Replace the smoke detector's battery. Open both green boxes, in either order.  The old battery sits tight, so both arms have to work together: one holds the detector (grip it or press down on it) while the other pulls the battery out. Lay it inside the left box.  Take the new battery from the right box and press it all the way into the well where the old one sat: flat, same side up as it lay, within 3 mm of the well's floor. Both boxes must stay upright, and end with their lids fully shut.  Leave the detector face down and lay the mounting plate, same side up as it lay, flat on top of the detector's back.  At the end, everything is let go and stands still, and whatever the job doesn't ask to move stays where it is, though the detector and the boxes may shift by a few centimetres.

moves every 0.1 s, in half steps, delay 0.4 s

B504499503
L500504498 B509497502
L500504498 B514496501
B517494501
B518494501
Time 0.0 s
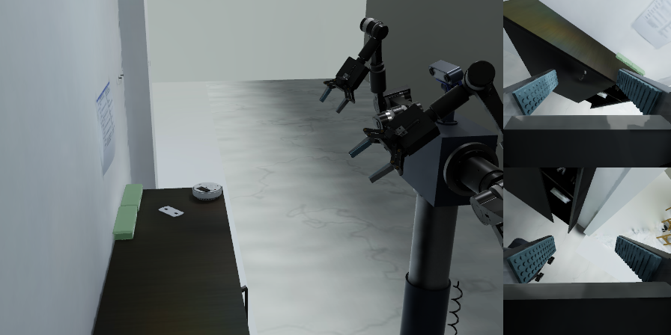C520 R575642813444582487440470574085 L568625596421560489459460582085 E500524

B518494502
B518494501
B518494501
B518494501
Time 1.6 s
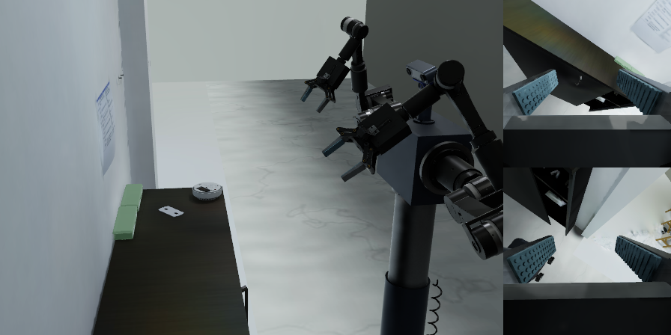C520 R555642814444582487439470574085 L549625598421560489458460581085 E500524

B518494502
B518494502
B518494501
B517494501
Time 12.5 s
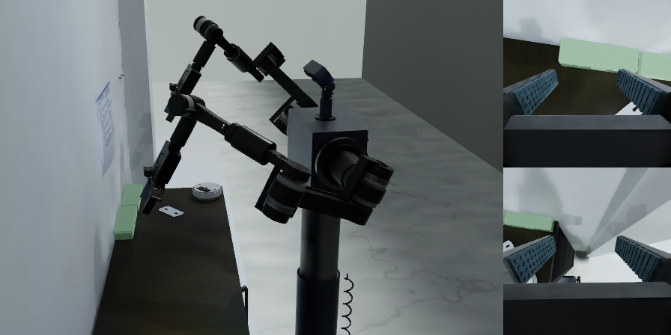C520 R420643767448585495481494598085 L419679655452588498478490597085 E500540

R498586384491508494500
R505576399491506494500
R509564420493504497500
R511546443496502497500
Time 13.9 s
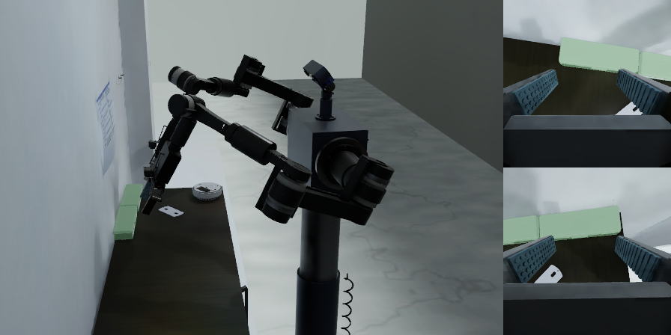C520 R412678714453588490497510599085 L419679655452588498477490597085 E500540

R497518506500502500507 L496518501500500500507
R497516506 L496516501
R499514504 L498514502
R497512506 L498512500
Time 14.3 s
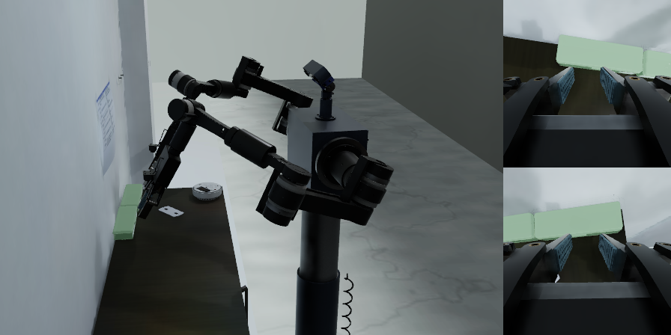C520 R412682715453588489498511599044 L418682655452587498478490597043 E500540

R497512504 L496512499
R497512504 L496512501
R499510504 L498510502502502500500
R499508504 L500508500
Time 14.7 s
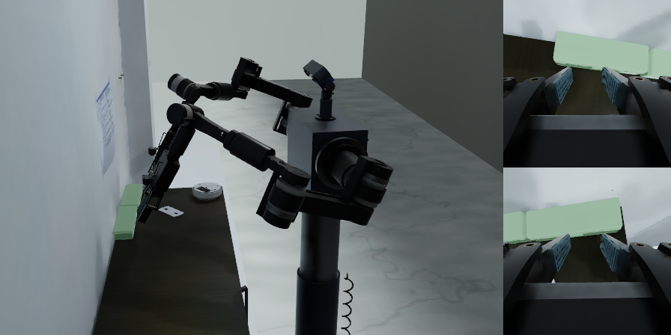C520 R411685717453588490499511599047 L418686655452588498478490597047 E500540

R498508502 L500508498
R498506500 L498508500
R500506500 L498506500
R500506500 L500506500
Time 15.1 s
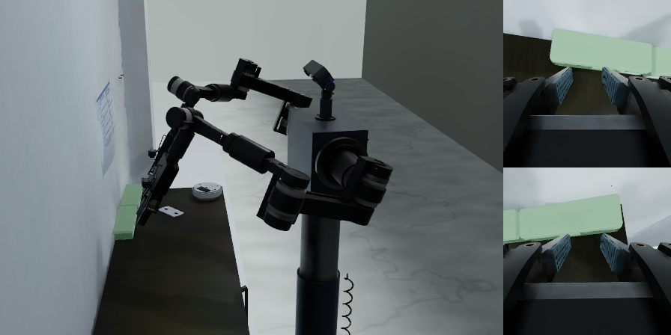C520 R411688717453588490499511599047 L417688655451587499478489597047 E500540

R498506500 L500506500
R498506500 L498504500
R500506500 L498504500
R500504500 L500506500
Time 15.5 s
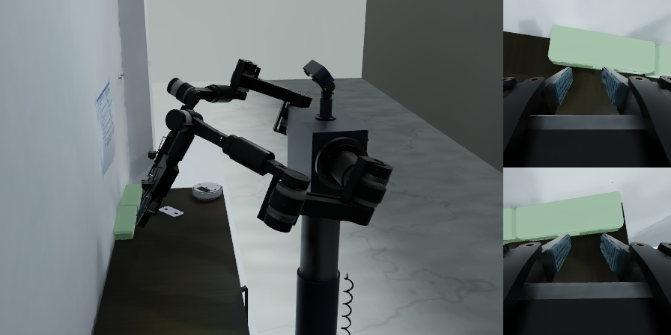C520 R411689717453588490499511599047 L417689655451587499479489597047 E500540

R500504500 L500506500
R498504500 L498504500
R498506500 L498504500
R500506500 L500504500
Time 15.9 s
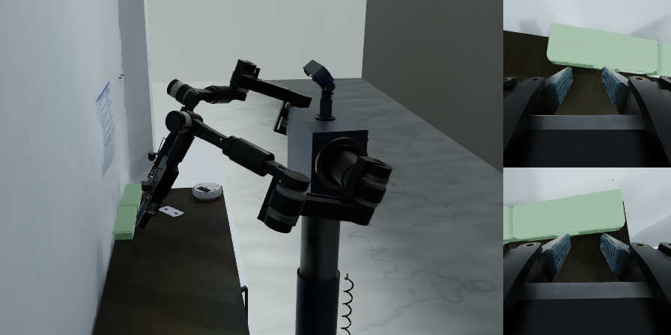C520 R411690717453588490499511599047 L417690655451587499479489597047 E500540

R500504500 L500506500
R498504500 L498506500
hold
hold
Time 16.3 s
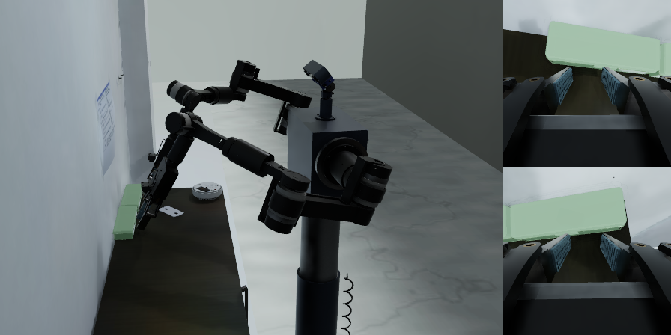C520 R410691717453588490499511599047 L416691655451587499479489597047 E500540

hold
hold
hold
L498500500
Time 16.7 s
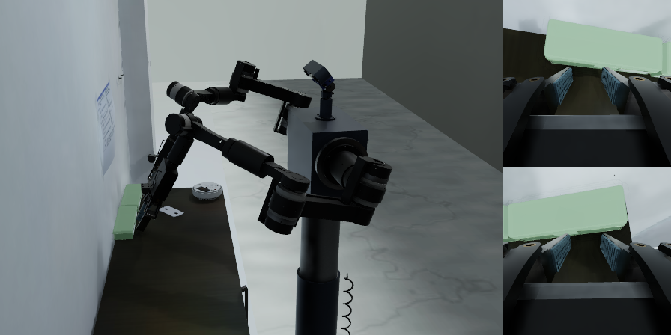C520 R410692717453588490499511599047 L416692655451587499479489597047 E500540

L496500499
L496502501
L496502501
L500500500
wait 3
L498500500
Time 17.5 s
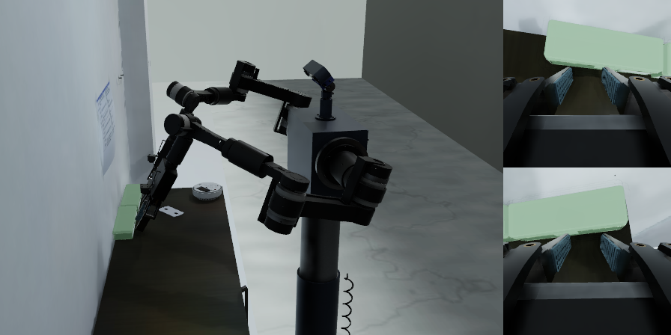C520 R410692717453588490498511599047 L416692655452588499479489597047 E500540

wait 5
R498502500
hold
R496500499
R494500499
R494500499
R496500499
R496500499
R496502499
R496502499
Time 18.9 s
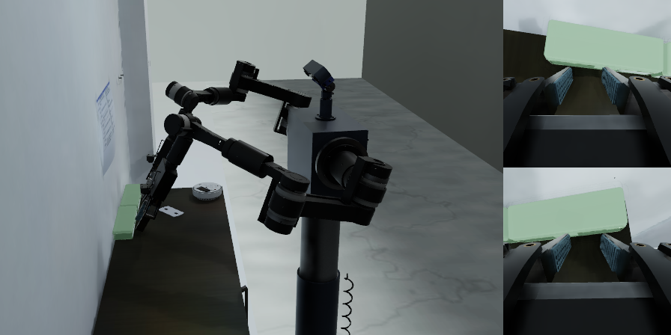C520 R409692717453588490499511599047 L416692655452588499479489597047 E500540

R494500499
R494500499
R500500500
hold
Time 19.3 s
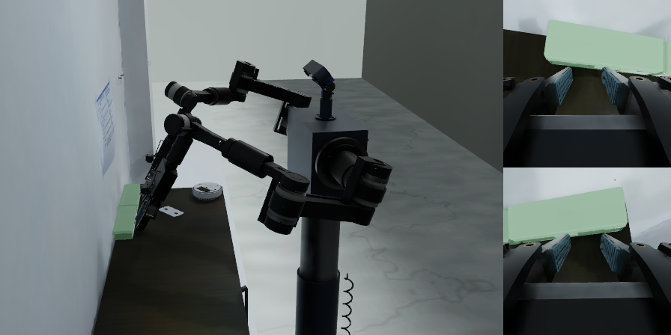C520 R408692717453588490498511599047 L416692655452588499479489597047 E500540

hold
hold
R496500499
R496500499
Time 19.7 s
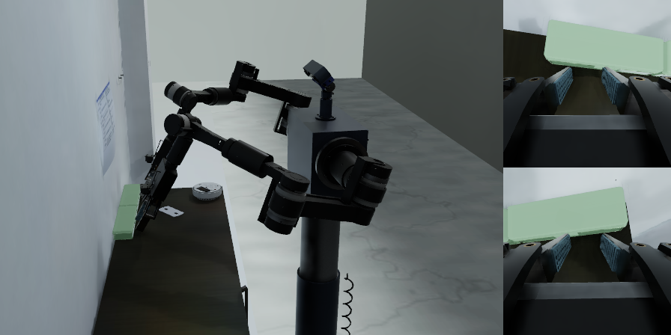C520 R408692717453588490498511599047 L416692655452588499479489597047 E500540

hold
hold
hold
hold
R496500499 L496500499
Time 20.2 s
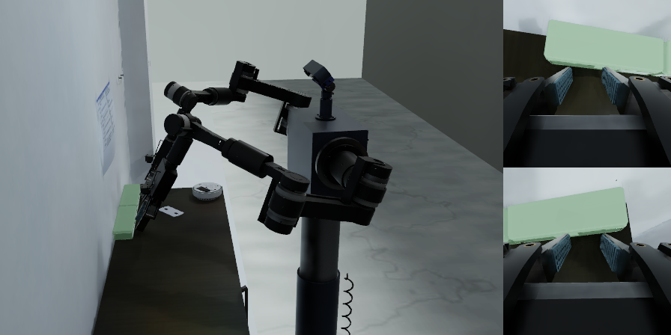C520 R408692717453588490498511599047 L416692655452588499479489597047 E500540

R496498499 L494498499
R496490499494500501500 L496490501504498501500
R494484499488500500500 L494484501512498502500
R494484501488500500500 L494484501512500502500
R494486501490500500500 L494484499510500502500
R492484500492500500500 L492484498509498504500
R492484498492500500500 L490484498509498504500
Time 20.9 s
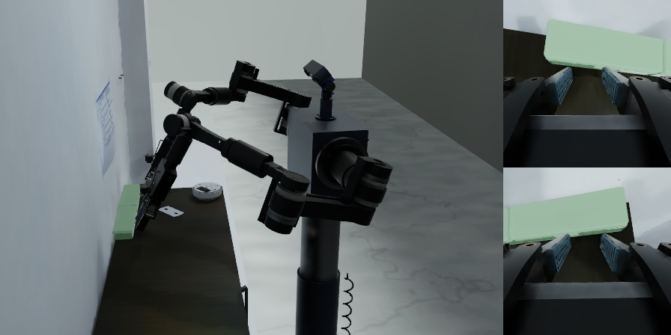C520 R409691716454588486497515599047 L416691655452588503479486597047 E500540

R488486500490494500500 L488484498510506502500
R485486501490486500500 L486484497510514502500
R487490502494478501500 L489488496508522502500
R500500500500500500500 L500500500500500500500 B500500500
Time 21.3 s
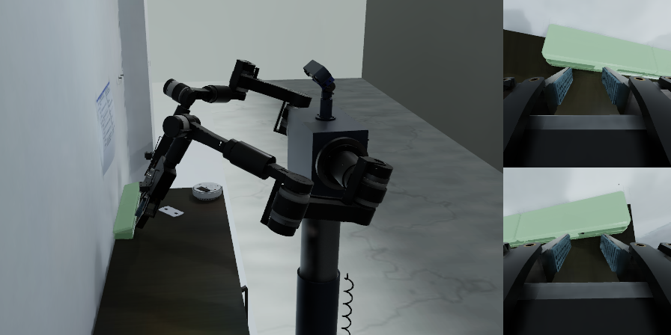C520 R408688716455587480497521598047 L415689656451587509480479596047 E500540

R500500500500500500500 L500500500500500500500
R498496498502490502500 L494496501500516502500
R497498504 L497498495
hold
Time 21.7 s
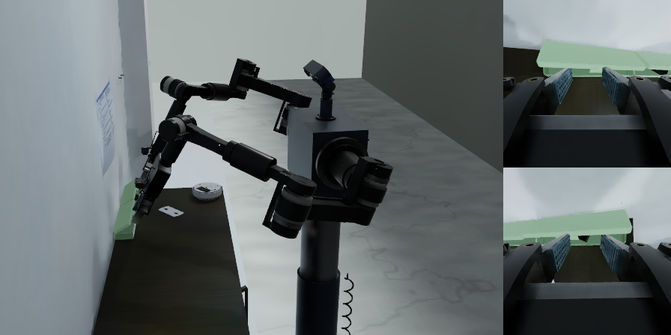C520 R405685716455585472490526596048 L413685655451586515484475595048 E500540

hold
hold
hold
hold
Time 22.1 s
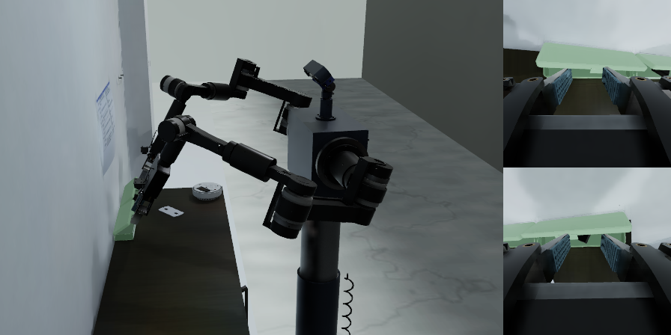C520 R405685716456585471486525596048 L413685655451585517491475596048 E500540

R498498502498490500500 L498498498500506500500
R497498504498482498500 L495496495502514500500
R493496505500480498500 L493494495500520500500
R490494500502476500500 L491494496498524502500
R482492498502486500500 L482492497498514500500
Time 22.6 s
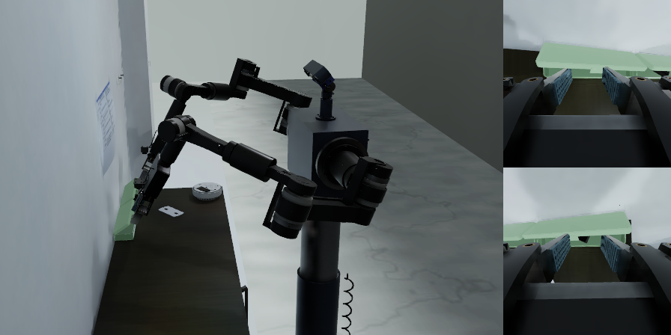C520 R405684716457585469482525595048 L413685655451585518494476597048 E500540

R476492497 L476492497
R482496496 L482494500
R482498496 L482498498
R478498496 L478498498
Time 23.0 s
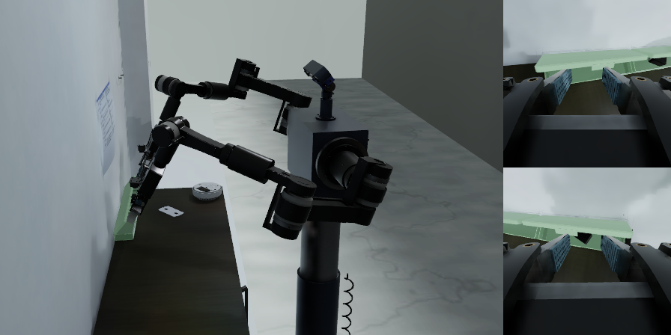C520 R402683717462585465469524592048 L410683653454585524507477597048 E500540

R478498496 L478498500
R489498496 L487498502
hold
R500498500 L500498500
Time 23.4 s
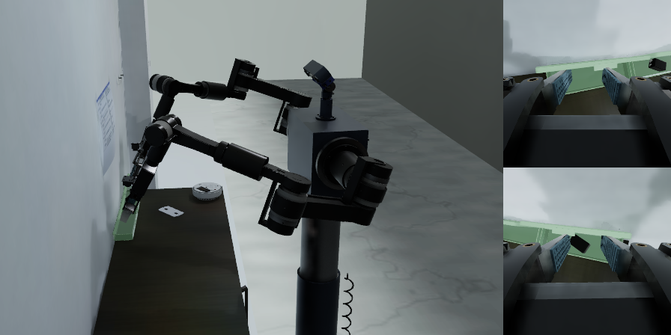C520 R397682716461585465469524592048 L405682653454585524507477597048 E500540

R516482503504506501500 L514482501496494501500
R530468504508512502500 L530468502492488500500
R528462503511514504530 L528464502490486500460
R524464503513516505530 L522464500487484502460
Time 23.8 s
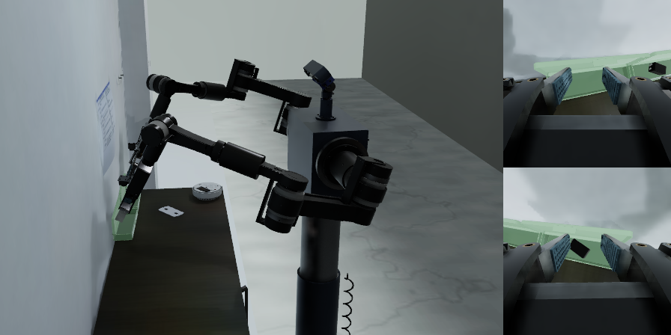C520 R396681716461585465469524592048 L403682653454586524507477597048 E500540

R515480499507508504521 L512480502492490500464
R504494499502502500506 L504494503496498499484
hold
hold
